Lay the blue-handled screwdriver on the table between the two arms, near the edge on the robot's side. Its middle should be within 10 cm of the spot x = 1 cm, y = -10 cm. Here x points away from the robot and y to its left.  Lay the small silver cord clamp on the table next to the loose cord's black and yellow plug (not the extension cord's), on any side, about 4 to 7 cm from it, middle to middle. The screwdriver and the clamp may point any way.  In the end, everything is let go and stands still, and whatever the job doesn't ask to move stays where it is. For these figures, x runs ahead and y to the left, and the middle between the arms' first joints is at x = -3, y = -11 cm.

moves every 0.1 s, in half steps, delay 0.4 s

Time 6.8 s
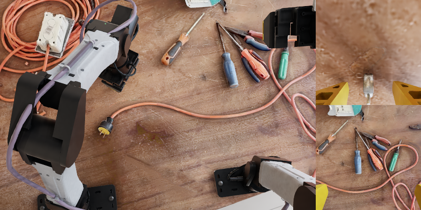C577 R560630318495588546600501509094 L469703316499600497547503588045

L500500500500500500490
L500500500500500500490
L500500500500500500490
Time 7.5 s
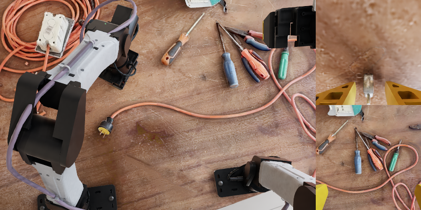C577 R560630318495588546600501509094 L469703316499600497547503588027

L500500500500500500493
L500500500500500500495
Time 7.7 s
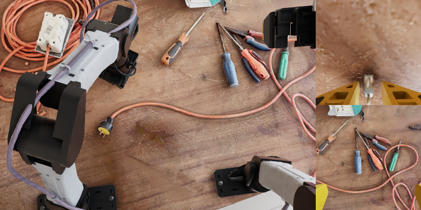C577 R560630318495588546600501509094 L469703316499600497547503588021

L500500500500500500495
L500500500500500500495
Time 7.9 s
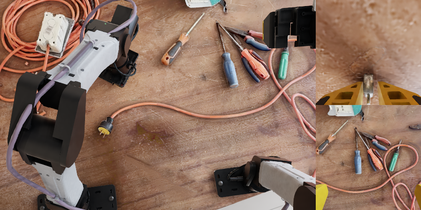C577 R560630318495588546600501509094 L469703316499600497547503588014

L500500500500500500495
L500500500500500500505
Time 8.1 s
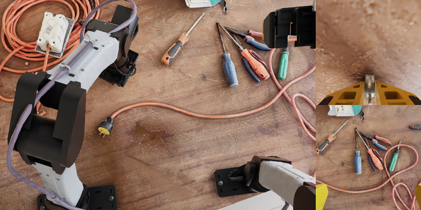C577 R560630318495588546600501509094 L469703316499600497547503588009

hold
hold
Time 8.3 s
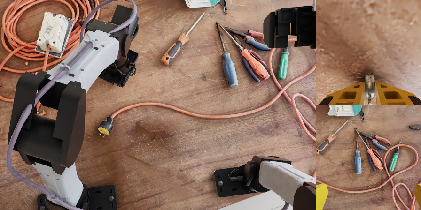C577 R560630318495588546600501509094 L469703316499600497547503588009

hold
L502490502
L501478506
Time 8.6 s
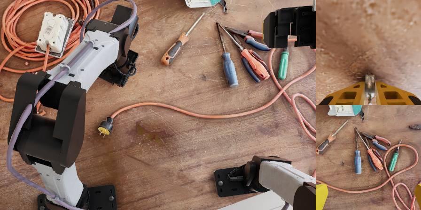C577 R560630318495588546600501509094 L469703316499600497547503588009

L505462513
L509446527506500499500
L505422529510500497500
L496406518510500497500
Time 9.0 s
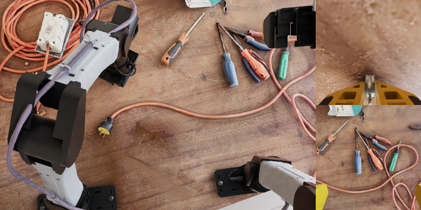C577 R560630318495588546600501509094 L469703315499600496547505588009

L481412494513500495500
L468418482519500494500
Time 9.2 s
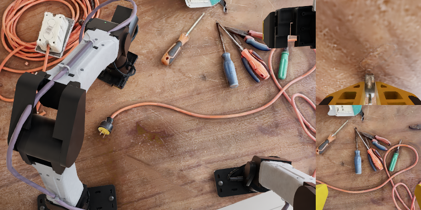C577 R560630318495588546600501509094 L469701314498600493547508588009

L459432467517498496500
L454464448510500499500
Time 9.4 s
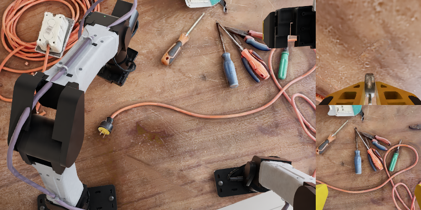C577 R560630318495588546600501509094 L469697314497599490547510588009

L451488438
L450498440
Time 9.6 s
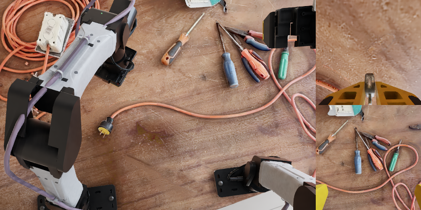C577 R560630318495588546600501509094 L468694313497599490547510588009

L459512455508500499500
L469526468508500499500
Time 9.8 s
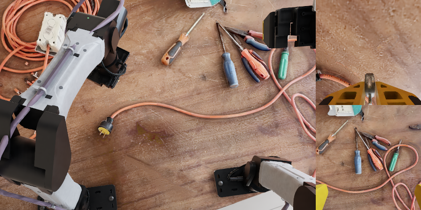C577 R560630318495588546600501509094 L464688309499600495547505588009

L475532473506502499500
L480524482506502499500
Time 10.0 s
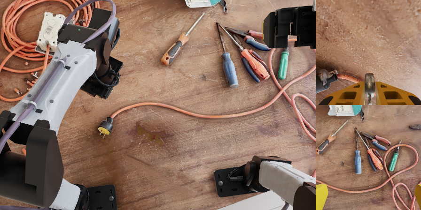C577 R560630318495588546600501509094 L460688302499600493547507588009

L487516492508500499500
L494512501510500499500
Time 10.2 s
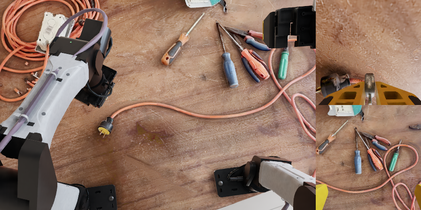C577 R560630318495588546600501509094 L457690298499600494546506588009

L496512504508500499500
L495508506506500499500
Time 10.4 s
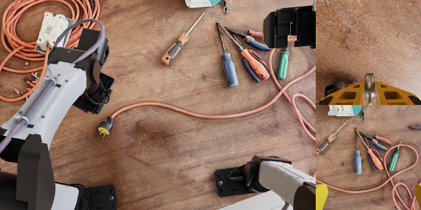C577 R560630318495588546600501509094 L455695295499600493547507588009

L495504506506498499500
L495506506506498501500
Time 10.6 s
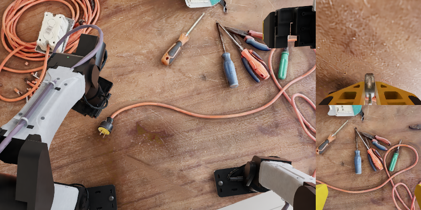C577 R560630318495588546600501509094 L454697294499600493547507588009

L498510504
L498512504
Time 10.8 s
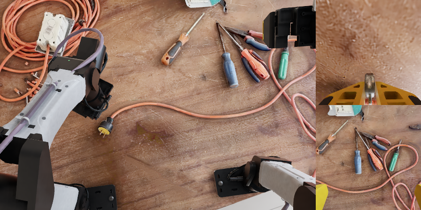C577 R560630318495588546600501509094 L454699293499600494547506588009

L496512504
L496508502
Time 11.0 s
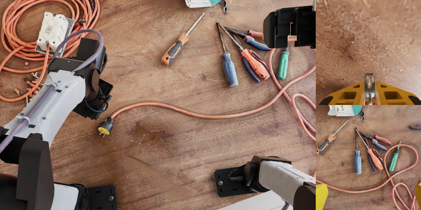C577 R560630318495588546600501509094 L454700294499600495547505588009

L498504504
L498500504
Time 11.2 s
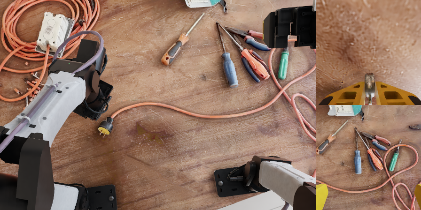C577 R560630318495588546600501509094 L454701294499600496547504588009

L497500506
L497500506
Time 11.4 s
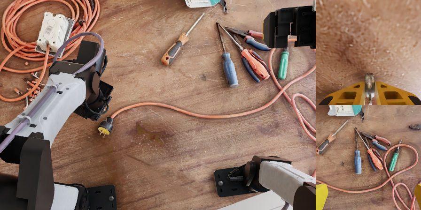C577 R560630318495588546600501509094 L454702293499600496547504588009

L497500506
L498500504
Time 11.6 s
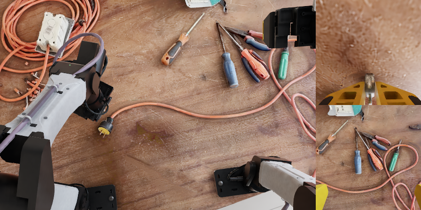C577 R560630318495588546600501509094 L454702293499600496547504588009

L498500504
hold
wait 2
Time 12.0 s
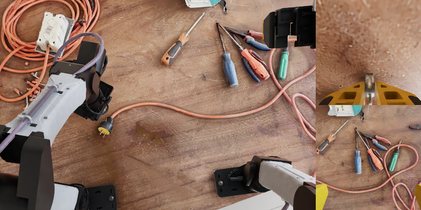C577 R560630318495588546600501509094 L454702294499600496547503588009

hold
L498500500500500500514
L498500500500500500514
L498500500500500500509
hold
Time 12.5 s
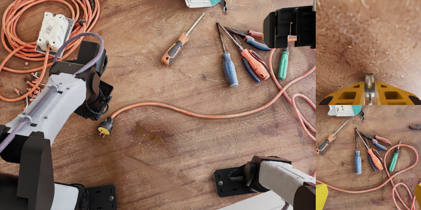C577 R560630318495588546600501509094 L454702294499600497547503588009

hold
hold
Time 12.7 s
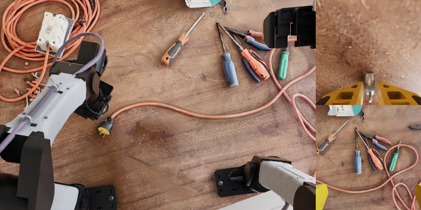C577 R560630318495588546600501509094 L454702294499600497547503588017

L502488504
L503476508
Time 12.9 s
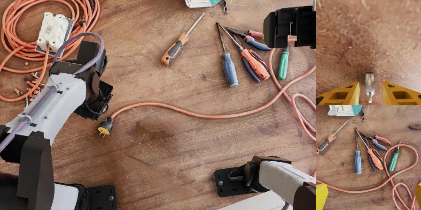C577 R560630318495588546600501509094 L454702294499600497547503588021

L504454519
L508434533
L510400539508500497500
L510376537510500497500
L510380535512500497500
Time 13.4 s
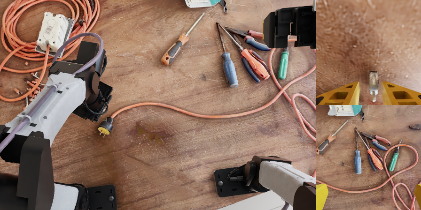C577 R560630318495588546600501509094 L453701293499600494547506588022

L508392535517500496500
L507430523514500498500
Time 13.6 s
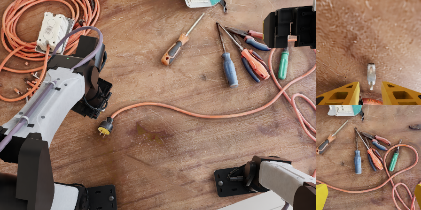C577 R560630318495588546600501509094 L454698294498600493547507588022

L504456517512500497500
L505470511510500499500
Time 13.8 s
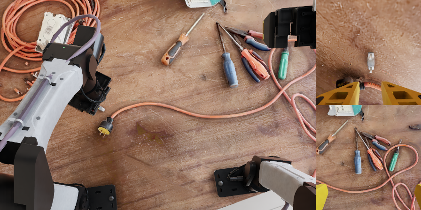C577 R560630318495588546600501509094 L454688295498600491547509588022

L505472511508500499500
L505472511508500497500
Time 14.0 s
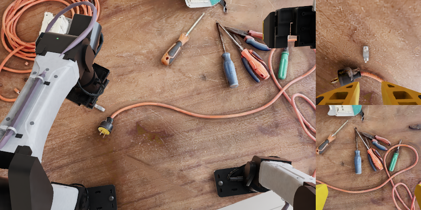C577 R560630318495588546600501509094 L454682297498600493547507588022

L505472511510500497500
L503478508508500499500
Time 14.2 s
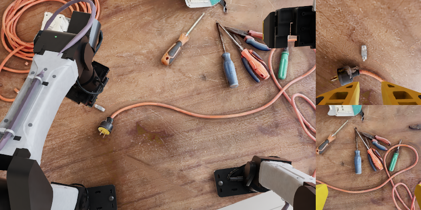C577 R560630318495588546600501509094 L454681298499600493547507588022

L504484504
L502492502
hold
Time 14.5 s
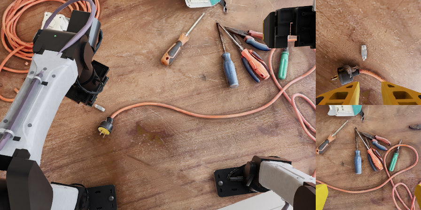C577 R560630318495588546600501509094 L454680298499600494547506588022

hold
hold
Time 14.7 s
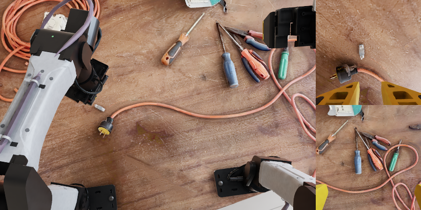C577 R560630318495588546600501509094 L455678299499600497547503588022

R496520502496500500491
R492538503490500499491
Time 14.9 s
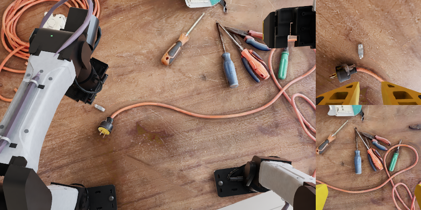C577 R560630318495588546600501509094 L455677299499600497547503588022

R487564505484498498487
R481578508482498496491
R481578508480500496495
R483580506480500496490
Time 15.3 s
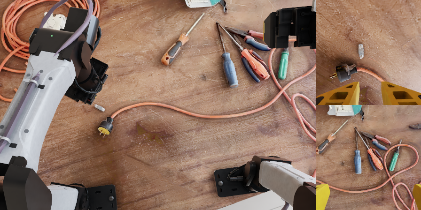C577 R560632318495589545600501510088 L455677299499600497547503588022

R483582506480502496490
R483584504480500496495
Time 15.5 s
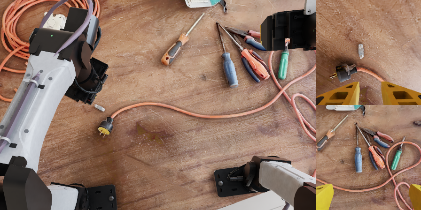C577 R559637319494591542599501511080 L455677299499600497547503588022

R481586506478500496491
R483586506478500496491
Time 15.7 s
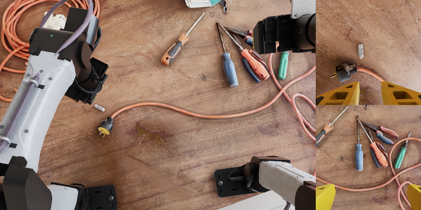C577 R557642319494593537599501512077 L455677299499600497547503588022

R483584506480502496495
R481584504478502496490
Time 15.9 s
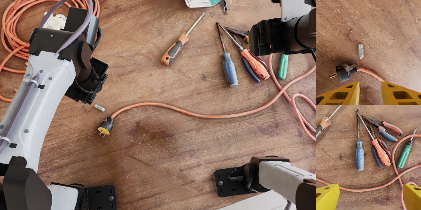C577 R556648319495594533599501512068 L455677299499600497547503588022

R481586504478500496491
R481584504478500496500
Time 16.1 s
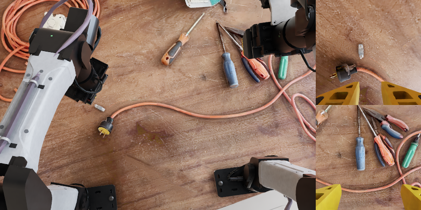C577 R554657320496596526599501513062 L455677299499600497547503588022

R484580502480500496500
R484570500485500494500
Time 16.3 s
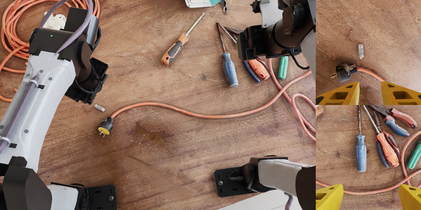C577 R553662321496598522599501513060 L454677299499600497547503588022

R488560499487500494500
R490550499486500496500
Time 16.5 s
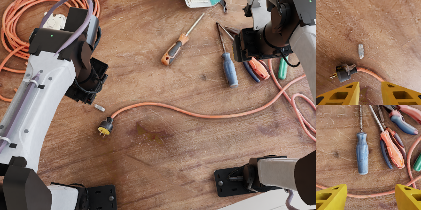C577 R551671321497599515599501514051 L454677299499600497547503588022

R492542499488500497500
R492536499492500497500
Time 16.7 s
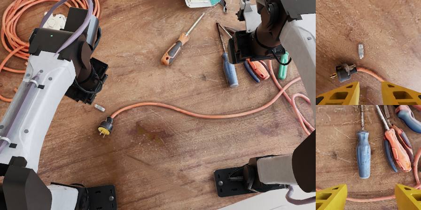C577 R550677322498600510599501514051 L454677299499600497547503588022

R492530499494500497500
R494526497494500497500
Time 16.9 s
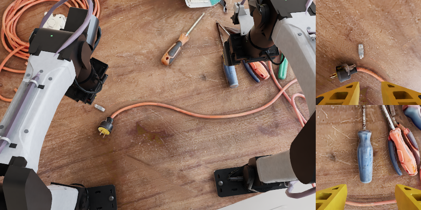C577 R549682322499600506599501515051 L454677299499600497547503588022

R494526497492500497500
R494526497492500497500
